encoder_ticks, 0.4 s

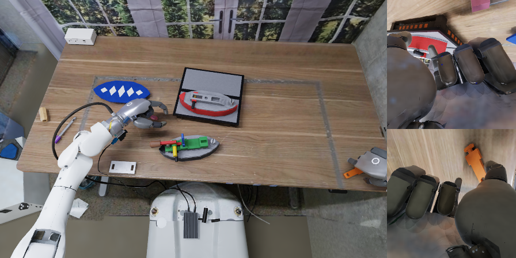R joints -95 -52 44 -90 -97 56 -20, 329 -603 51, 19 -47 -86, -93 -37 0, 49, tips -72 -135 228, -71 -196 229, -31 -144 132, -12 -150 119, 3 -158 114. L joints 54 31 9 -85 24 -31 -21, 522 112 96, -3 -68 -74, 100 -6 2, 32, tips -68 144 222, -67 186 222, -29 146 128, -12 151 120, 5 160 111. Camera 121 -9 855, 42 1 -91, 0 -100 -2
965,1451,2553,1029,943,2683,1819,49,-72,-135,228,-71,-196,229,-31,-144,132,-12,-150,119,3,-158,114,2667,2404,2145,1080,2324,1697,1813,32,-68,144,222,-67,186,222,-29,146,128,-12,151,120,5,160,111

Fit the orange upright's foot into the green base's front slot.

1020,1412,2463,1130,893,2631,1742,44,-71,-137,228,-71,-195,229,-31,-144,132,-12,-150,120,3,-158,114,2667,2404,2145,1080,2324,1697,1813,30,-69,143,222,-67,187,222,-29,146,128,-12,151,121,5,160,111
